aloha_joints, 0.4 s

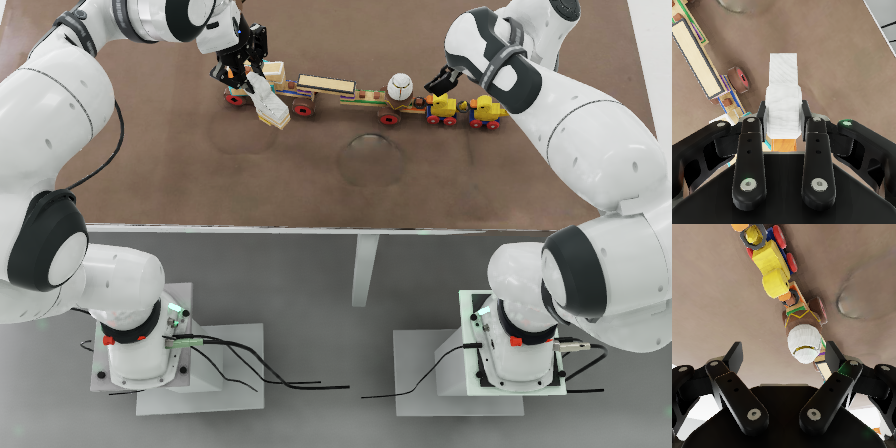R joints -7 -26 21 -148 44 136 107, 448 -224 157, 25 39 -89, -84 54 0, 86. L joints -10 -19 -19 -127 -22 108 108, 386 143 215, -10 -23 -97, -81 58 -5, 32. Camera -275 -21 1153, 36 0 -93, 1 -100 0
[-0.171, -0.338, -0.326, -2.212, -0.377, 1.882, 1.892, 0.37, -0.119, -0.455, 0.362, -2.581, 0.773, 2.381, 1.875, 0.98]

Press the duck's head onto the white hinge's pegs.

[-0.084, -0.222, -0.300, -2.025, -0.294, 1.798, 1.717, 0.00, -0.119, -0.455, 0.362, -2.581, 0.773, 2.381, 1.875, 0.99]
